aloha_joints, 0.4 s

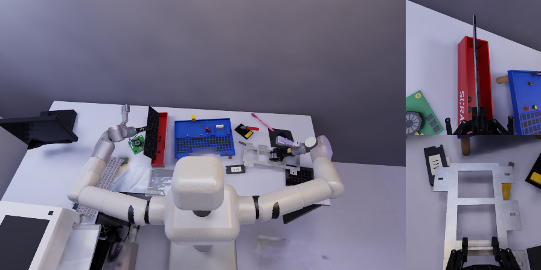R joints 73 73 -107 -60 49 -23 68, 379 -434 74, 15 63 -76, 97 -23 0, 38. L joints -57 70 63 -85 -118 43 13, 548 318 150, 57 -39 -72, -1 -88 47, 4. Camera -182 1 1288, 51 -1 -86, -3 -100 0
[-0.989, 1.216, 1.102, -1.484, -2.060, 0.746, 0.218, 0.06, 1.279, 1.272, -1.863, -1.047, 0.861, -0.395, 1.186, 0.54]

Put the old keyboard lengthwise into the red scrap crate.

[-0.906, 1.172, 1.135, -1.417, -2.008, 0.660, 0.084, 0.00, 1.279, 1.272, -1.864, -1.047, 0.860, -0.395, 1.186, 0.00]
